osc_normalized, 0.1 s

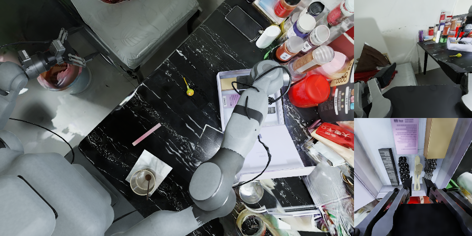R 728 -200 56, 23 -11 -97, 64 76 6, 28. L 417 349 150, 94 -22 -28, -23 -97 -1, 100. Camera 355 -130 1197, 7 7 -100, 70 -71 0

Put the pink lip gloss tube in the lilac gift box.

[-0.106, 0.067, 0.079, 0.000, 0.003, 0.021, 0.43, 0.000, 0.000, 0.000, 0.000, 0.000, 0.000, -1.00]
